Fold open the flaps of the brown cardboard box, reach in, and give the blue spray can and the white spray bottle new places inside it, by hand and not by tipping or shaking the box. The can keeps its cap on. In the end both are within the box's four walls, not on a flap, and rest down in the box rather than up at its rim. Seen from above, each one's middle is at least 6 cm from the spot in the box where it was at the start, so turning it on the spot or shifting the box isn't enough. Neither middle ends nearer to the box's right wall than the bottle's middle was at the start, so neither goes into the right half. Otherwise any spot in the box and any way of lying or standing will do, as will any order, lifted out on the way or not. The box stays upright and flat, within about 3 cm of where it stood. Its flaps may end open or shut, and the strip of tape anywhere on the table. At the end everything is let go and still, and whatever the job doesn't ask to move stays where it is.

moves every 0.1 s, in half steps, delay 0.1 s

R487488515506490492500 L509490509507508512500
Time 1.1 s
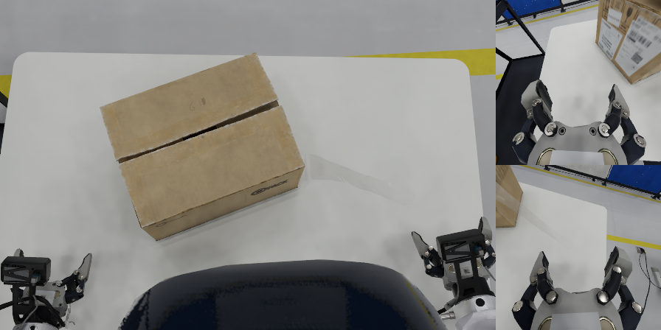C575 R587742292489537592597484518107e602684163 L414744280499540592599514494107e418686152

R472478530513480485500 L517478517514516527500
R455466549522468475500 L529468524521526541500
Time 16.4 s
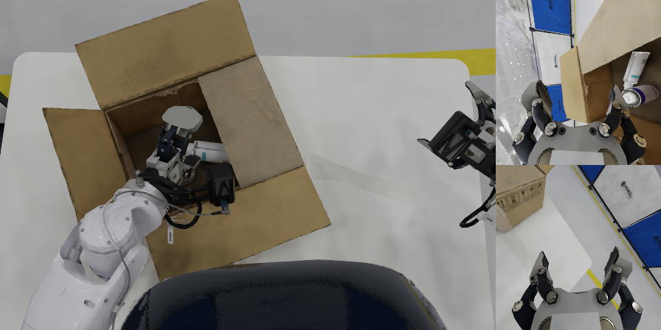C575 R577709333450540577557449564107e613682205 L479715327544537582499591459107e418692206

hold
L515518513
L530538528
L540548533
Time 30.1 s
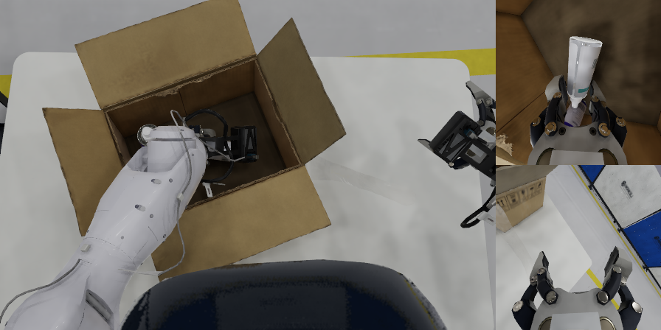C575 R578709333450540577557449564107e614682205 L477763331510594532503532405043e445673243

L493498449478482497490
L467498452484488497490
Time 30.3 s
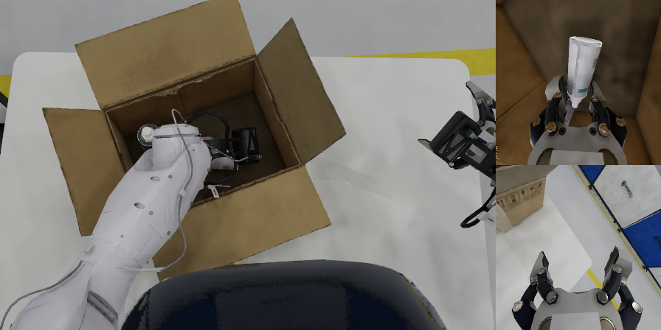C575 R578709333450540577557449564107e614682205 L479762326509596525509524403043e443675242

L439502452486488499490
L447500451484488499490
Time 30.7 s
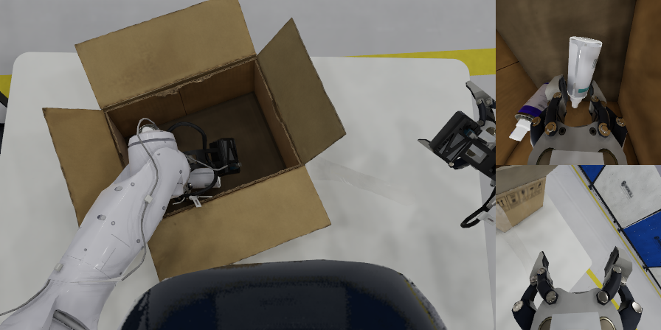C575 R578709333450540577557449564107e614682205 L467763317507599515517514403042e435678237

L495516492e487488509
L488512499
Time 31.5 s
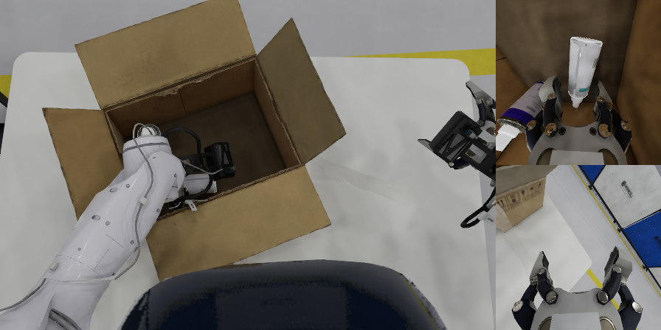C575 R578709333450540577557449564107e614682205 L466766316507599514519513403062e434677238

hold
hold
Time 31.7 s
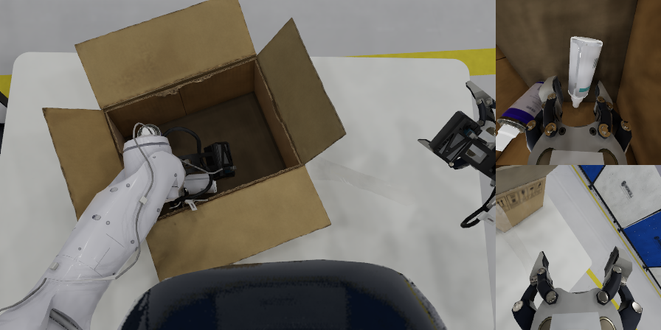C575 R578709333450540577557449564107e614682205 L466766316507599514519513403062e433677238

L498470498
L498440496
L498408496
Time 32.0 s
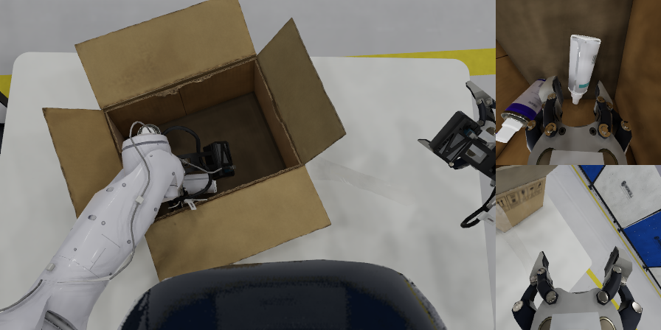C575 R578709333450540577557449564107e614682205 L466760315506599514519512403062e430677237

L501392492e442480496
L500384496506502498500e440468502
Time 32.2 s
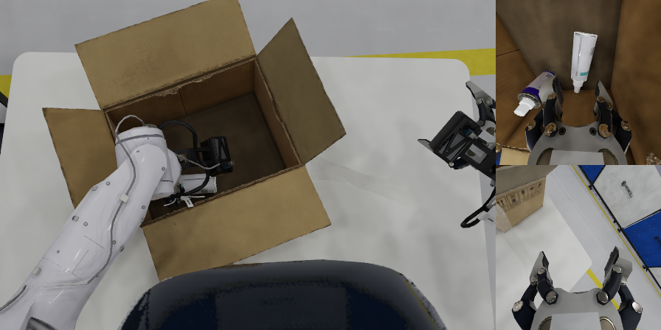C575 R578709333450540577557449564107e614682205 L466750314508599513520511403062e425676236

L494384498508502503500
L498382500524500502524
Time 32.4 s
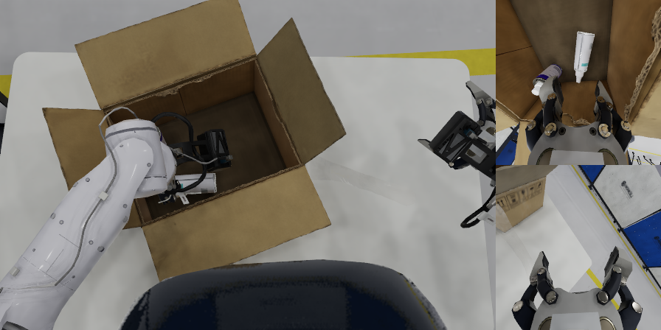C575 R578709333450540577557449564107e614682205 L465738313507599515519514403062e419673235

L502376506540498499524
L502404500534500498528e437470480
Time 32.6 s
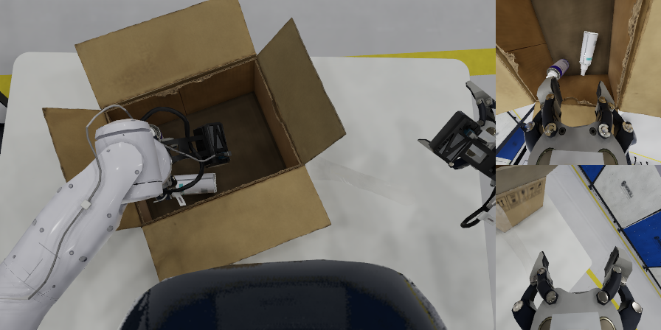C575 R578709333450540577557449564107e614682205 L465725314507595529520527406080e413671233

L504432498526500500517e452468491
L498466498514502503509
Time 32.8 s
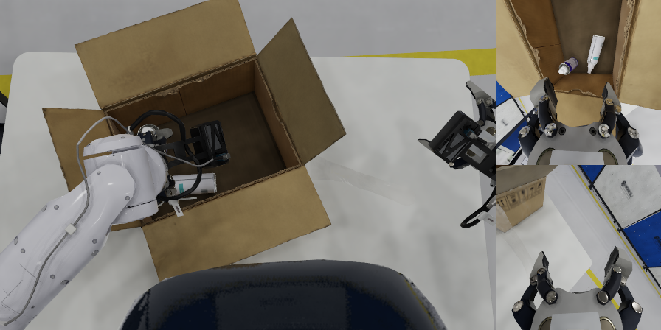C575 R578709333450540577557449564107e614682205 L465717314507592538521536409093e409669232

L502492498
hold
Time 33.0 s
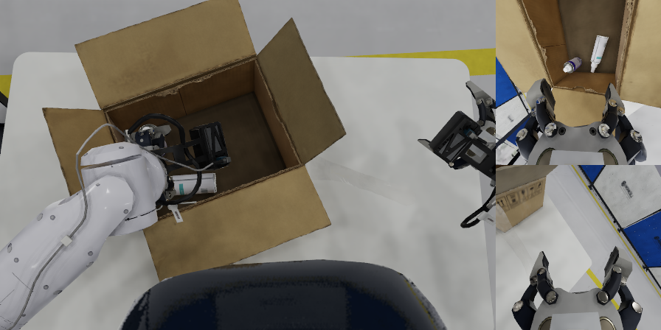C575 R578709333450540577557449564107e614682205 L465716314507591540520538410096e407668232

hold
hold
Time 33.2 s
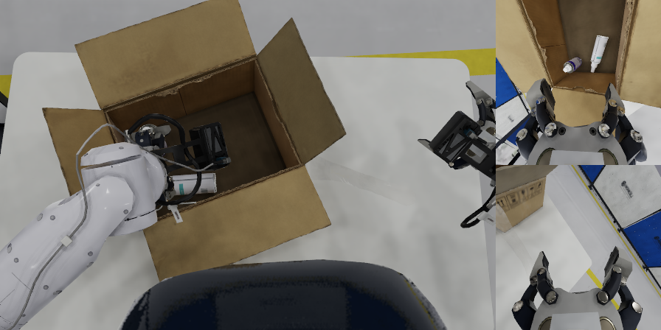C575 R578709333450540577557449564107e614682205 L465716314507591540520538410096e407668232

hold
hold
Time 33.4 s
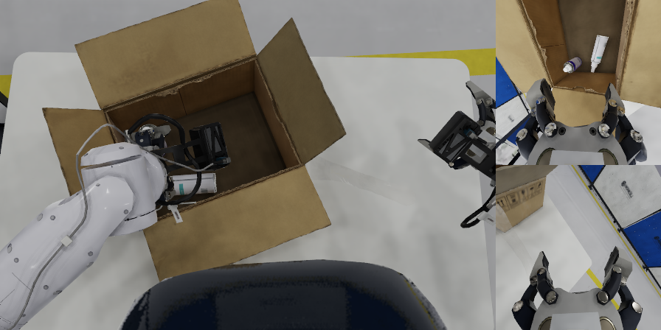C575 R578709333450540577557449564107e614682205 L465716314507591540520538410096e407668232

hold
hold
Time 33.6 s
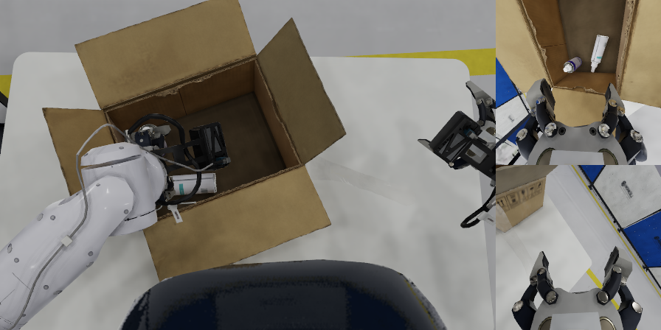C575 R578709333450540577557449564107e614682205 L465716314507591540520538410096e407668232

hold
hold
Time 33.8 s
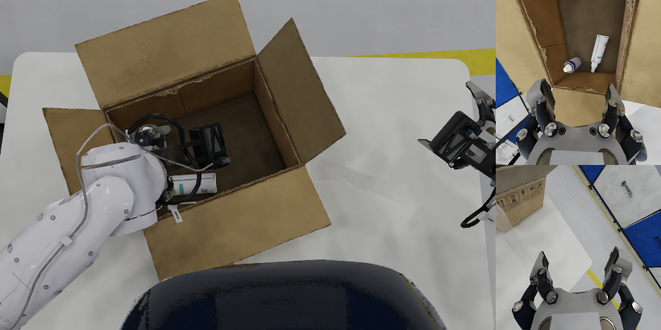C575 R578709333450540577557449564107e614682205 L465716314507591540520538410096e407668232

hold
hold
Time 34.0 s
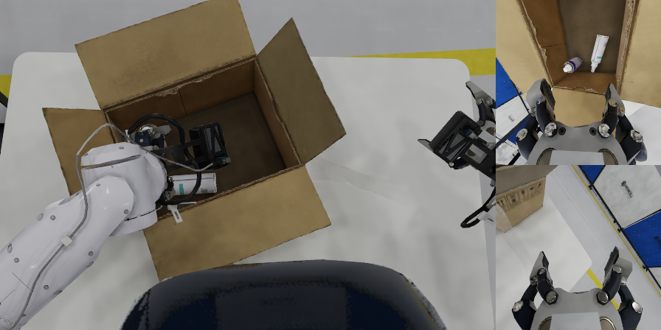C575 R578709333450540577557449564107e614682205 L465716314507591540520538410096e407668232

hold
hold
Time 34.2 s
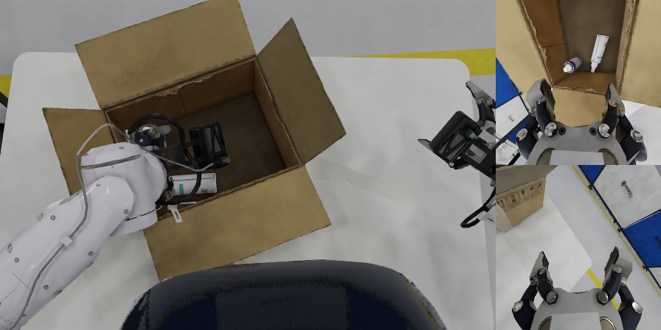C575 R578709333450540577557449564107e614682205 L465716314507591540520538410096e407668232

done
